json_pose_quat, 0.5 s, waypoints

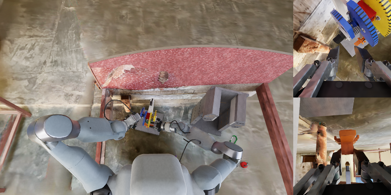R 416 8 186, 24 84 -48, -96 28 -1, 22. L 400 93 415, 47 -30 -83, -78 -57 -24, 30. Camera 53 30 1549, 40 -1 -91, -1 -100 0
{"right": {"position": [0.416, 0.008, 0.186], "rotation": [0.407, -0.520, 0.687, 0.303], "gripper": 0.022}, "left": {"position": [0.400, 0.093, 0.415], "rotation": [0.017, 0.839, -0.462, 0.288], "gripper": 0.030}}

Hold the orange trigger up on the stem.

{"right": {"position": [0.417, 0.008, 0.185], "gripper": 0.000}, "left": {"position": [0.390, 0.091, 0.306], "rotation": [-0.094, 0.675, -0.609, 0.406], "gripper": 0.028}}
